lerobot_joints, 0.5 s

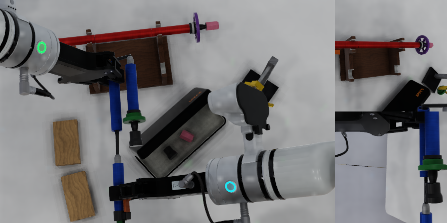R joints 11 114 -108 -111 -111 -71 215, 237 69 209, 10 86 -50, 0 -51 -86, 15. L joints -60 -90 99 61 98 89 153, 398 61 221, 0 -50 -86, -10 -86 50, 15. Camera 152 22 924, 25 -4 -97, -16 -99 0
{"right_j1.pos": 10.7, "right_j2.pos": 114.2, "right_j3.pos": -107.7, "right_j4.pos": -111.2, "right_j5.pos": -111.1, "right_j6.pos": -70.5, "right_j7.pos": 214.6, "right_grip.pos": 24, "left_j1.pos": -59.8, "left_j2.pos": -90.4, "left_j3.pos": 99.2, "left_j4.pos": 61.0, "left_j5.pos": 98.3, "left_j6.pos": 88.8, "left_j7.pos": 153.3, "left_grip.pos": 24}

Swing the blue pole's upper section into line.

{"right_j1.pos": 15.2, "right_j2.pos": 111.3, "right_j3.pos": -109.0, "right_j4.pos": -107.3, "right_j5.pos": -108.5, "right_j6.pos": -66.2, "right_j7.pos": 215.4, "right_grip.pos": 0, "left_j1.pos": -59.4, "left_j2.pos": -90.1, "left_j3.pos": 99.3, "left_j4.pos": 61.3, "left_j5.pos": 98.2, "left_j6.pos": 88.5, "left_j7.pos": 155.9, "left_grip.pos": 0}
